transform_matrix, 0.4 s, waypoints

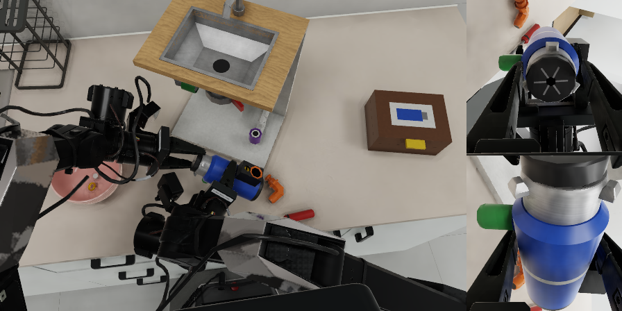R 309 -1 115, 86 -41 -31, 10 -46 88, 56. L 339 59 144, -8 -89 -44, 7 -45 89, 45. Camera 54 20 763, 41 -6 -91, -14 -99 0
right matrix: 0.503 0.100 0.858 0.309 0.788 -0.462 -0.408 -0.001 0.355 0.881 -0.311 0.115; gripper: 0.056
left matrix: 0.994 0.066 -0.083 0.339 -0.044 -0.447 -0.893 0.059 -0.096 0.892 -0.442 0.144; gripper: 0.045

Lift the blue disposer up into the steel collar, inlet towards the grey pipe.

right matrix: 0.504 0.099 0.858 0.308 0.787 -0.460 -0.410 0.000 0.354 0.882 -0.310 0.116; gripper: 0.044
left matrix: 0.994 0.066 -0.091 0.336 -0.052 -0.449 -0.892 0.057 -0.099 0.891 -0.443 0.143; gripper: 0.058
